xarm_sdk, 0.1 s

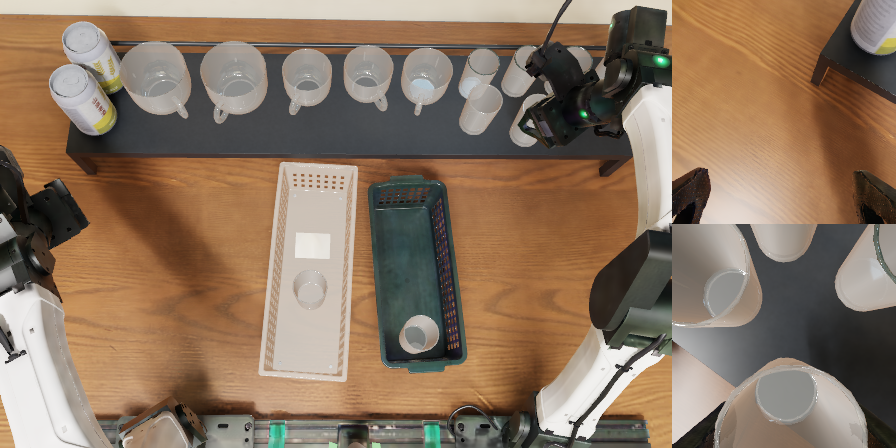R 470 -276 169, 33 26 -91, 62 -78 0, 53. L 290 427 220, 54 33 -77, 52 -85 0, 70. Camera 45 52 928, 31 -2 -95, 0 -100 3
right.set_servo_cartesian([470.4, -275.7, 168.9, -179.7, -24.8, 38.2])
right.set_gripper_position(490)
left.set_servo_cartesian([289.6, 427.5, 219.7, 179.8, -39.5, 31.7])
left.set_gripper_position(649)

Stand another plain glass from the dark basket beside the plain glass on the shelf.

right.set_servo_cartesian([488.3, -274.0, 166.4, -179.6, -27.2, 40.2])
right.set_gripper_position(363)
left.set_servo_cartesian([289.8, 427.5, 219.7, 179.9, -39.5, 31.7])
left.set_gripper_position(659)
